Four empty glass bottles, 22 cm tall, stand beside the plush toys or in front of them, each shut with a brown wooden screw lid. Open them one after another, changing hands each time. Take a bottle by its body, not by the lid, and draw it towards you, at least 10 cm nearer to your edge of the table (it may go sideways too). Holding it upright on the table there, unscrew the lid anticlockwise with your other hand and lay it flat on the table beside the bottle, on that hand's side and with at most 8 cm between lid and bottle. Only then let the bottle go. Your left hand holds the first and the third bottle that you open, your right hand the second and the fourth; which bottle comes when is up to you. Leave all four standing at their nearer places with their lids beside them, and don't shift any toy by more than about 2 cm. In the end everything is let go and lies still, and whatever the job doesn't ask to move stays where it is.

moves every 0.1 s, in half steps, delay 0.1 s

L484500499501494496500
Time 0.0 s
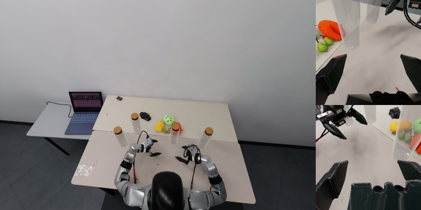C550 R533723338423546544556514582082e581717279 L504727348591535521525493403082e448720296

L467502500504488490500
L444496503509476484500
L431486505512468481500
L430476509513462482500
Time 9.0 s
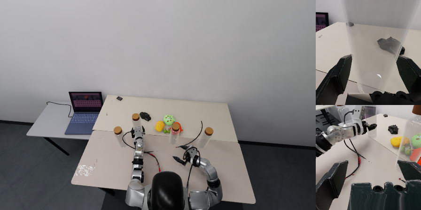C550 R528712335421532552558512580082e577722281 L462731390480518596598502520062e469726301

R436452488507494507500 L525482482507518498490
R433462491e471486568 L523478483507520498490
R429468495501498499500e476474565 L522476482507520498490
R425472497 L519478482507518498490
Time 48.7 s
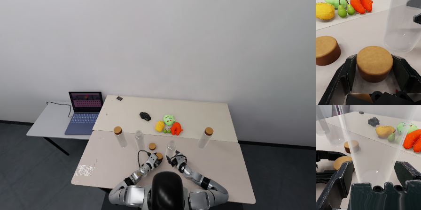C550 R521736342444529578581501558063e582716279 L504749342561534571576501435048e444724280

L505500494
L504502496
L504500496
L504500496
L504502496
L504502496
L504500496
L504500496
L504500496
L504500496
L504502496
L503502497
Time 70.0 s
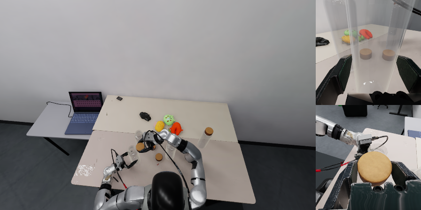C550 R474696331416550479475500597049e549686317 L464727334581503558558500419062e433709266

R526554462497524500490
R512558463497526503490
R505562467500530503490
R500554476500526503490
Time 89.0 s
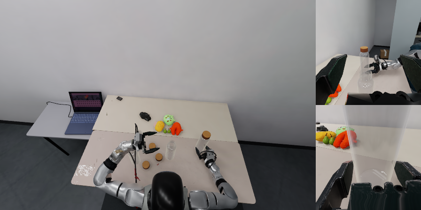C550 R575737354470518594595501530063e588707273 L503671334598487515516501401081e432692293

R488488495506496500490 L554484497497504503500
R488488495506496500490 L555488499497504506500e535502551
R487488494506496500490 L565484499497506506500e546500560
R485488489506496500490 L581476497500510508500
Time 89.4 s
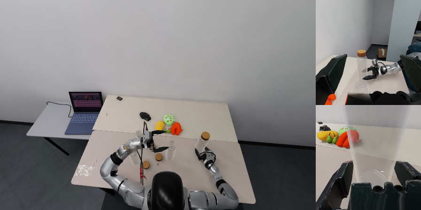C550 R573737353469518593595501532063e588706272 L515668333599489511511499401081e437692303

R487488494506496500490 L551488506500502508500
R487488491506496500490 L551494506500504508500
R485490489504496501490 L564494504500508508500
R484490485504494501490 L582488501502512510500
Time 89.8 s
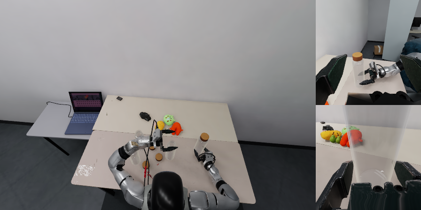C550 R571737351467518593594501533063e589706271 L526667333600495506506499400081e446690312

R487488491504496501490 L554492506503506508500
R485488489506496500490 L553502507503506511500
R484490485506494500490 L563506505505510512500e562482527
R481490480506492500490 L579508502505516515500e579478528
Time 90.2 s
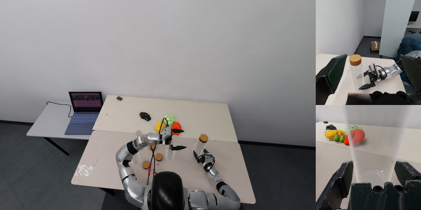C550 R569737348465518592594501535063e589705270 L538668333600503500500498400081e456686319

R480490477504492501490 L573520506505518518500
R479488476506492503490 L567530509507518519500
R480490477506494503490 L559530510507518517500
R482492475506494500490 L553536507508520515500
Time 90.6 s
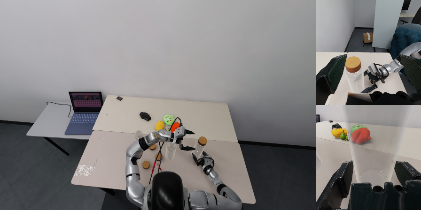C550 R567737344462518591592501538063e590703268 L551674333598515487488497401081e469683322

R482494473506494500490 L548544506509522517500
R482496473504492501490 L543546506511522515500
R482500475506492503490 L536552505512522514500
R483504480504494501490 L530552506512522511500
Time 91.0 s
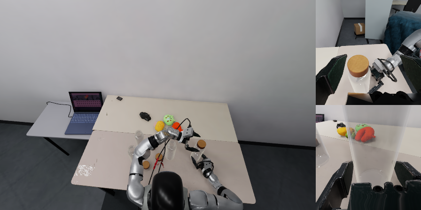C550 R564738339459518590591500541063e590703266 L560686334592527473473496404081e481682322

R486508482504496501490 L524548503512520511500
R489510485 L519536506512516508500
R494504489 L510514504510510504500
R495502493 L511508499510508501500
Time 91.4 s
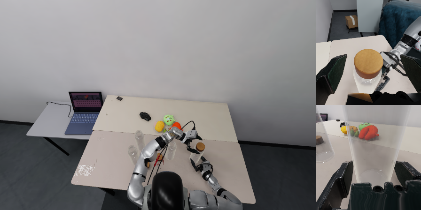C550 R563740337458517589590500543063e589704265 L563695334588533466465496406081e489683320

R497502497 L512506495510506501500
R496502499 L515508492510508501500
R496500499 L511506494510508501500
R494500497 L510504495508506500500
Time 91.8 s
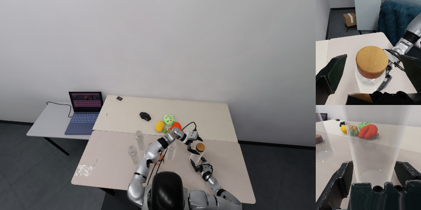C550 R563740336458517589591500542063e589704265 L564699334586535464463497407081e493684319

R496502499 L510502495508506500500
R494502497 L511502494507506501500
R494502497 L511504494507506501500
R496502496 L508498497508506500500
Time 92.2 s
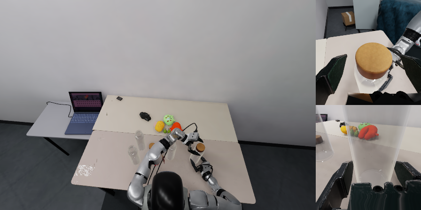C550 R563740336458516589591499542063e589705265 L566702334585536462461496408081e496685318

R496502496 L506492497508504500500
R496502496 L504488498508504500500
R496502496 L504488496508504500500
R496502496 L504488496508504500500
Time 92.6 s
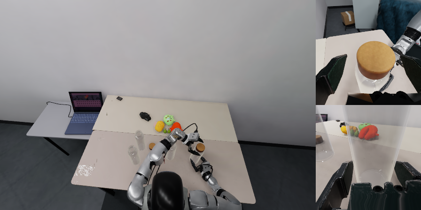C550 R563740336458516589591499542063e589705265 L566703334585536462460497408081e498685317

R496502496 L504488496507504498500
R496502496 L504490493507504498500
R496502496 L504490496507504498500
R497502497 L504488493507504498500
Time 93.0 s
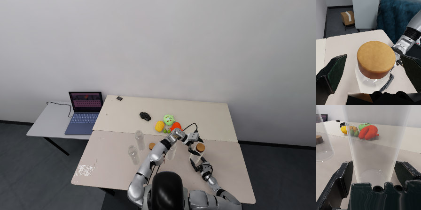C550 R563740336458516589591499542063e589705265 L566703334585536462460497408081e498685317

L505490494507504501500
L505488494507504501500
L505490494506504500500
L503488497507502498500
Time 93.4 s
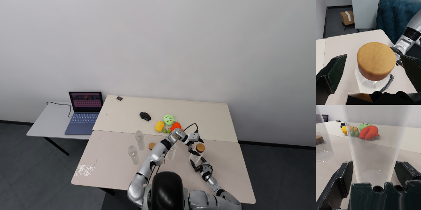C550 R563740336458515589590500543063e589705265 L566703334585536462460497408081e498685316

L505488494507504498500
L505490491507504498500
L505490494506504500500
L505488494508504500500
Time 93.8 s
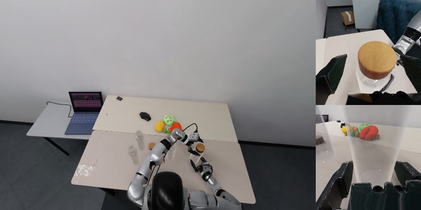C550 R563740336458515589590500543063e589705265 L566703334585536462460497408081e497685317

L505490494507504501500
L504488496507504498500
L504488496507504498500
L505488494507504498500
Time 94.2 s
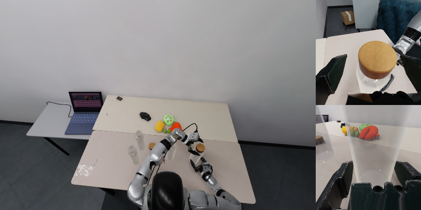C550 R562740336458515589590500543063e589705265 L566703334585536462461497408081e498685317

L505488494507504498500
L505488494508504500500
L504488490508504500460
R500502500 L502488489507504498460
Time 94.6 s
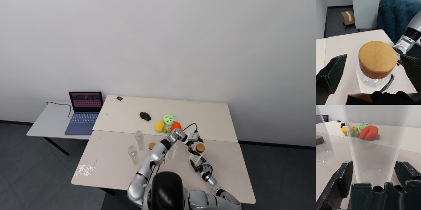C550 R562740336458515589590500543063e589705265 L566702334585536462461498408067e497685317

L502490486506506500460
L507492490506504500460
L507492493506494500460
R500502500500504500490 L507492493506486500460
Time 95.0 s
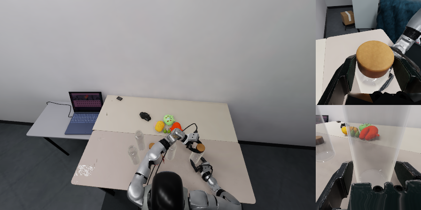C550 R562740336458515589590500543063e589705265 L565702334585537462460498408049e494686318

R501502501500508500490 L508492494503472500490
R501502501500510500490 L510492495503462500490
R500502500499510499490 L508492497503458500490
R501502499499510499490 L505492494503458500490
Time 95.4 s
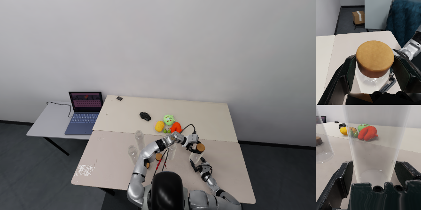C550 R563740336461515591592500540063e589706265 L565702334591536479478498403049e486688321

R500502500499510499490 L504492496501456501490
R499502499499510499490 L504492496500456500490
R499502499499510499490 L504492496501456499490
R499502499499508499490 L503490494503456500490
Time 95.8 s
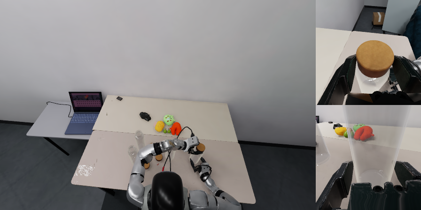C550 R563740336468515594595500532063e588706264 L566702335593536509510498401049e483693321

R497502500500508500490 L501492496503456500490
R497502500500510500490 L501492496501458501490
R499502499499510499490 L501490496500458500490
R499502499499508499490 L501490496501458499490e539526481
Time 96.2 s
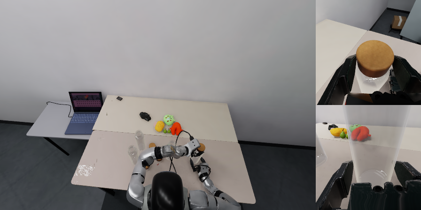C550 R563740336473515595596500527063e588707264 L566702336588536532535498406049e485697320

R499502499499508499490 L500488494501458499490e544524478
R499502499499510499490 L498484496504458498490
R496502499499508499490 L501476496504468498490
L503466494504480493490
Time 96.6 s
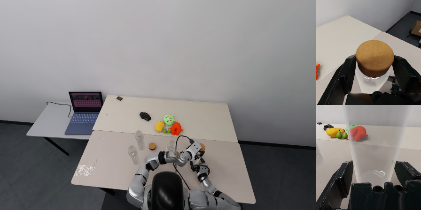C550 R563740336479515597598500522063e588707263 L565702336575536555559499419049e491702316

L504460496504488493490
L505460494504494493490
L507462493503498494490
L507466493501498496490
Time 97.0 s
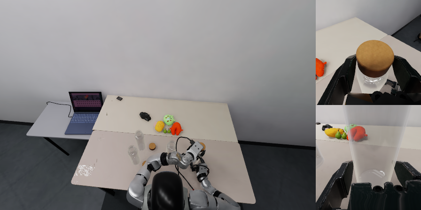C550 R563740336480515597598500520063e588707263 L565699337571535561566499425049e494701315

L507466493
R501502499500502500490 L507468493
L507474493
L507480490
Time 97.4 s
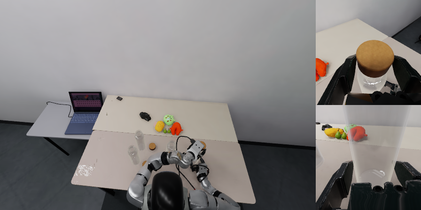C550 R563740336480515597598499520063e588707263 L564696337570535563567499426049e495699315

L507482490
L508482488
L509482490
L509484490
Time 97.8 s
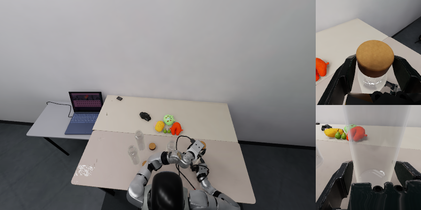C550 R563740336481515597598500519063e588708263 L564695337569535563567499426049e495699316

L508484491
L507484490
L507484490
L507484490
L509484490
L509484490
L507486493
L505486494
L505488494
L505488494
L505488494
L505488494
L504488493
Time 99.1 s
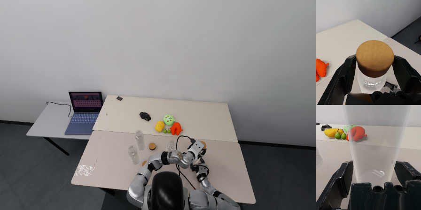C550 R563740336481515597598500519063e588708263 L565695337570534563567499426049e496698316

L504492493
L503494494
L503496497
L503496497
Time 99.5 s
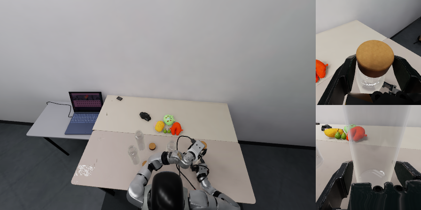C550 R563740336481515597598500519063e588708263 L565694336570534562567499425049e495698316

L503496497
L503496497
L501496499
L501496499
L503496497
L503496497
L501496499
L501496499
L501496499
L485504492
L471514485500502497490
L452530476500506497490
L445538472503508500490
L442546466503510503490
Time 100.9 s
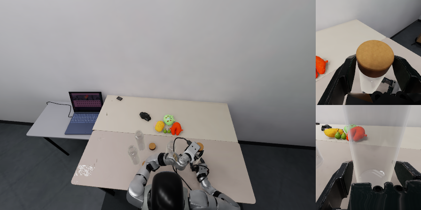C550 R563740336481515597598500519063e588708263 L559696334572531562566495425049e491704315

L444564463502512510490
L444580463498512514490
L447580466499512513490
L459558468500510503490
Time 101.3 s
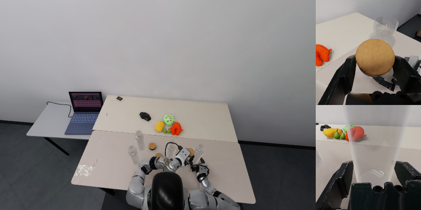C550 R563740336482515597598500519063e588708263 L548707330573535559563497423048e480713313

L466560472502508504490
L471558479500506506490
L479564484500506506490
L488570486500506506490
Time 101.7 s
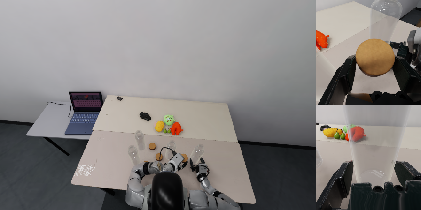C550 R563740336482515597598500519063e588708263 L541719326574539555561498420048e471720308

L492562490500504506490
L504562496500502506490
L513570501
L511560502
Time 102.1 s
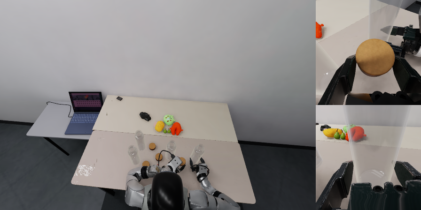C550 R563740336482515597598500519063e588708263 L540733325573543553559499419048e466724303

L520554505
L527552506506500497490
L527554506506500497490
L521538503507502495490
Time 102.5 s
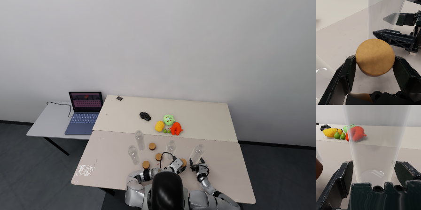C550 R563740336482515597598500519063e588708263 L543741327573542554560499420048e466726300

L517530499506502497490
L514528496
L511526494503502497490
L508522494
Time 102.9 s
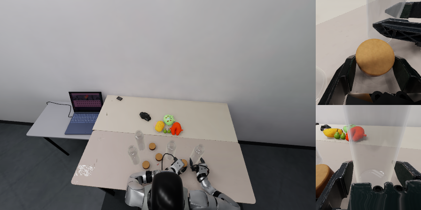C550 R563740336482515597598500519063e588708263 L546747328573540555560501420048e468727299

L508516494
L508514494503502497490
L510514492
L510516492503502497490
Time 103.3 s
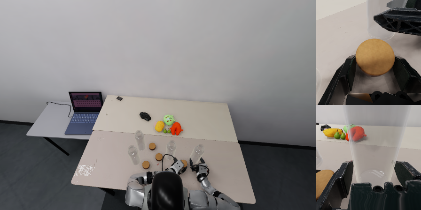C550 R563740336481515597598500519063e588708263 L546750328574538556560501420048e468728298

L508514491
L504512490
L501512487
L501512487
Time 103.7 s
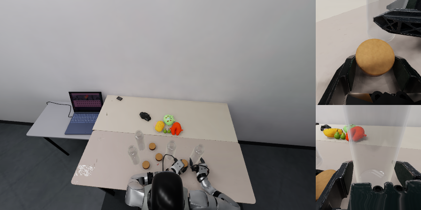C550 R563740336481515597598500519063e588708263 L547750329575536556560500420048e469728297

L501512487
L501512487
L501512487
L501512487
L501512487
L501512487
L501512490
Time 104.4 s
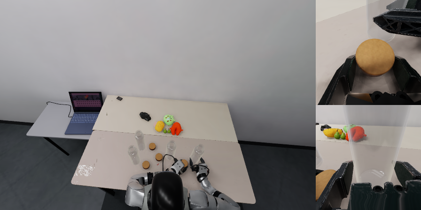C550 R563740336481515597598500519063e588708263 L547750329574535557560501420048e469728297

L501510490
L500510492
L500510492
L500510492
L500510492
L500510492
L500510492
L500510492
L500510492
L500510492
L500510492496504502534
L500510492496504502534
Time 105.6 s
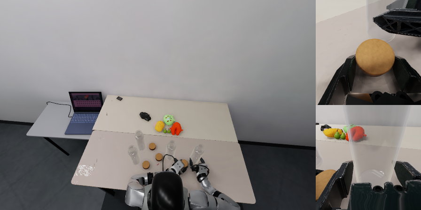C550 R563740336481515597598500519063e588708263 L547752328574537556559502419053e469728297

L501502496499500499528
L500500500500500500509
hold
L497502503
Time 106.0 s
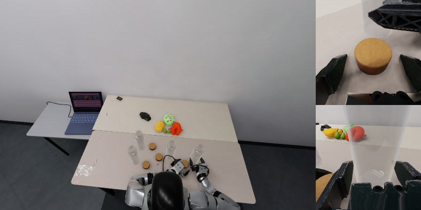C550 R563740336481515597598500519063e588708263 L548752327575537555559500419080e469728297

hold
L494492497500502500500
L490480491500506500500
L485458481500512500500
L482438475499516499500
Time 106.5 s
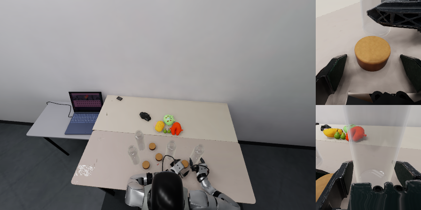C550 R563740336481515597598500519063e588708263 L545751325576540551555502417081e466727298

L484416472500518494500
L484408472500520492500
L492432482500512492500
L498458493500504492500
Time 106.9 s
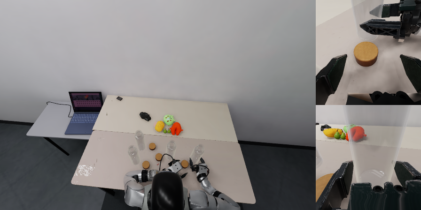C550 R563740336481515597598500519063e588708263 L542740320581540542545501411081e462724301

L503476503501500493500
L502480507501498493500
L502482507503498494500
L502480510503498494500
L502480507503498494500
L503480508501498493500
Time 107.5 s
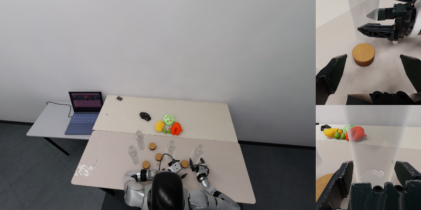C550 R563740336481515597598500519063e588708263 L542740319582541541545501411081e461723301

L503480508501498493500
L503482508501498493500
L502482510503498494500
L502482510504498493500
L502482510504498493500
R499500501500500500520 L502482510503496494500
R499500501500500500520 L500484508503496494500
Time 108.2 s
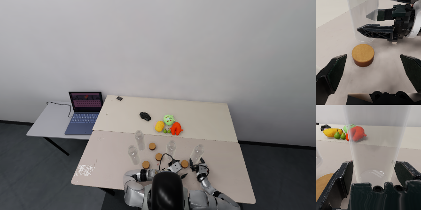C550 R563741336481515597598500519064e588708263 L542740319582540541544500410081e461723301

R500496500500500500517 L500484508503498494500
R500484506506500503500 L503482508503498494500
R500484506507500501500 L503482508503498494500
R502484507509502502500 L503482508503498494500
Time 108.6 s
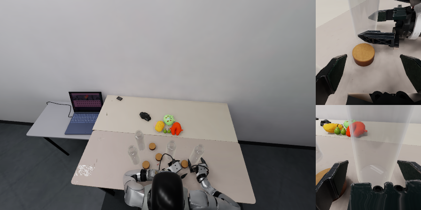C550 R563743335481519596598499520081e588707263 L542740319582540541545500411081e461723301

R502484507509502502500 L503482508503498494500
R507476490507502504500 L502482510503498494500
R510466471506502503500 L502482510503498494500
R506464478509500502500 L502480510504498493500
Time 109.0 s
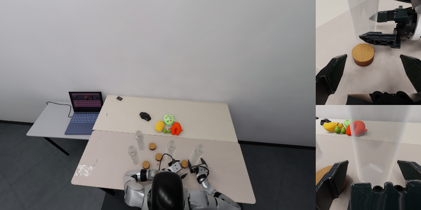C550 R563743333481520596598499520081e588706262 L542740319582541541545501410081e461723301

R502460486512500505500 L502482510503496494500
R505464483512502505500 L502482510503496494500
R506464478510502504500 L503482508503498494500
R503464484510500504500 L503482508503498494500
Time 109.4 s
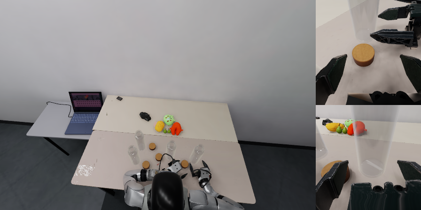C550 R564740328481520596598498520081e589701260 L542740319582541541545501411081e461723301

R502468489510500504500 L503480508503498494500
R502470491510500504500 L503482508503498494500
R502472491510500504500 L503480508502498491500
R504474493507500504500 L503480508502498491500
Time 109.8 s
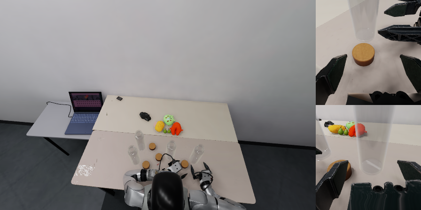C550 R565737324481519596598498520081e590698259 L542740319581541541545501410081e461723301

R502476491507502504500 L502480510502498491500
R501478496507502504500 L500482508503498494500
R500480500507500504500 L502482510503496494500
R502482504507500504500 L503482508503496494500
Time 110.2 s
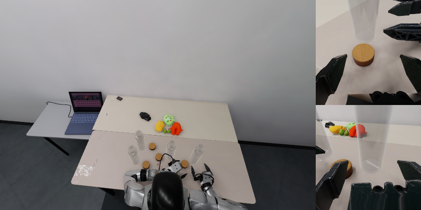C550 R565736322481519596598498520081e590696259 L542740319582540541544500410081e461723301

R502484504507502504500 L503482508503498494500
R502486504507502504500 L502482507503498494500
R502486504507502504500 L502482507503498494500
R502488504506502503500 L502482510503498494500
